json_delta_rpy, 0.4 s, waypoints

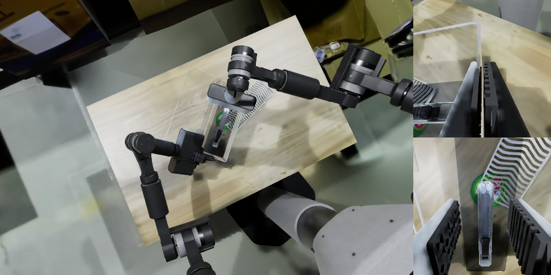R 547 -18 157, 1 1 -100, -85 -53 -1, 32. L 445 139 133, -64 -53 -55, -51 83 -20, 2. Camera 446 165 1169, 6 -6 -100, -64 -77 0

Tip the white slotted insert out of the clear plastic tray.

{"right": {"position": {"x": 1.5, "y": -1.3, "z": 18.0}, "rotation": {"roll": -1.1, "pitch": 0.4, "yaw": -0.2}}, "left": {"position": {"x": 1.8, "y": -1.7, "z": 1.2}, "rotation": {"roll": -0.2, "pitch": -0.5, "yaw": -0.3}, "grip": 0.00}}
